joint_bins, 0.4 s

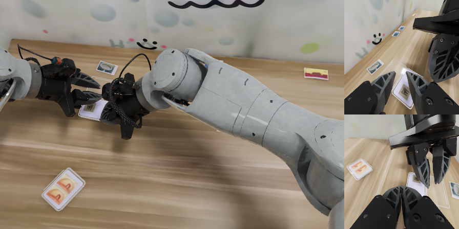R joints -23 -77 -1 -67 43 18 40, 431 159 50, -5 70 -71, 100 8 1, 0. L joints 58 -44 -55 -75 -15 20 -60, 499 192 48, 30 -65 -70, -91 -42 0, 24. Camera 102 -21 801, 42 4 -91, 8 -100 0

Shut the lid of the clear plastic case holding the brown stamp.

118 131 137 122 136 145 98 0 76 87 152 224 148 74 95 79
